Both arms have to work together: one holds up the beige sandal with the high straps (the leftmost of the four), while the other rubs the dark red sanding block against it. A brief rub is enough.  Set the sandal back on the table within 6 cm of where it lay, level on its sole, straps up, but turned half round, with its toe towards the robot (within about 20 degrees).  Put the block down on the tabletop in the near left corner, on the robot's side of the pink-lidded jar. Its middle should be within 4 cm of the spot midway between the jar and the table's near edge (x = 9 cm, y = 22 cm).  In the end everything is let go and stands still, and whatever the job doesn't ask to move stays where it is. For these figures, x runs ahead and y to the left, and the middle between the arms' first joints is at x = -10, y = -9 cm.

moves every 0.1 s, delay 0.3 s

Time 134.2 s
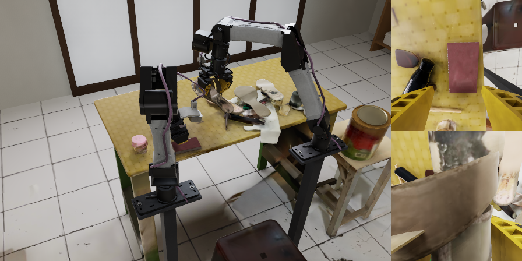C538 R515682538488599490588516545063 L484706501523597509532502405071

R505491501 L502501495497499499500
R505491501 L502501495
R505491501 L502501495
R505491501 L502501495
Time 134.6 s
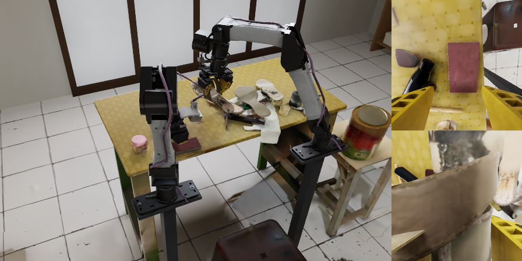C538 R515682538488599490588516545063 L484706501523597509532501405071

R505491501 L502500496
R505491501 L502500496
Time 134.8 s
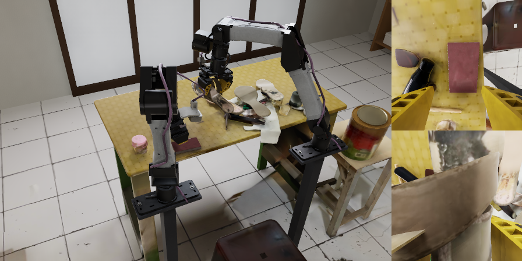C538 R515682538488599490588516545063 L484706501523597509532501405071

R504491500 L502500496
R504491500 L502500496
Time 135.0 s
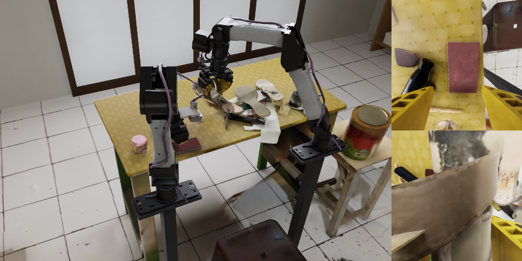C538 R515682538488599490588516545063 L484706501523597509533501406071

R504492499 L502500496
R503494499 L502500496
